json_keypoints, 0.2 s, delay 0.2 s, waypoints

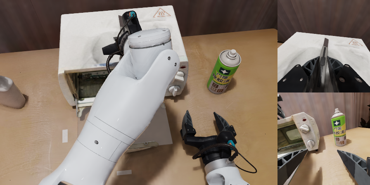R 479 -199 69, 99 1 -17, -4 -96 -27, 87. L 658 1 220, 77 16 -61, 21 -98 0, 24. Camera 176 18 745, 51 -6 -86, -11 -99 0
{"right": {"points": [361.1, -200.8, 89.2, 481.4, -147.9, 83.8, 477.6, -251.1, 54.8]}, "left": {"points": [565.7, -18.3, 294.1, 663.0, -20.5, 220.5, 653.8, 22.8, 220.4]}}

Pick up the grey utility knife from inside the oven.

{"left": {"points": [566.1, -19.7, 291.3, 665.4, -31.1, 217.7, 652.1, 31.2, 217.7]}}
